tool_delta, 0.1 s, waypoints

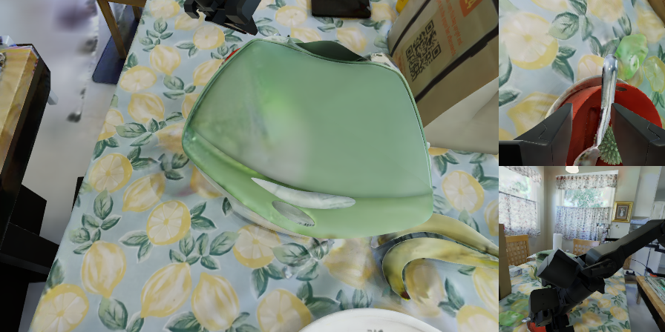R 0 410 490, 63 77 0, 58 -47 -66, 26. Camera 532, 1 89 45, 100 -1 0

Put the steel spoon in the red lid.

R501502490500500500507
